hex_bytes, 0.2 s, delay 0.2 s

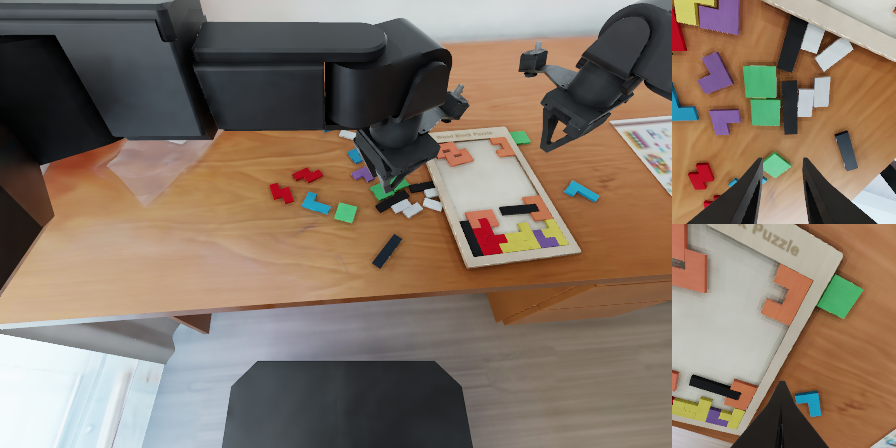R 333 345 343, 0 100 -1, 84 1 54, 0. L 69 342 273, 1 100 0, 48 -1 -88, 30. Base. Camera 409, 0 87 50, 100 0 0

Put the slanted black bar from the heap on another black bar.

800800800800800800FFF7E37FA86F8107EC7B0B74800800800
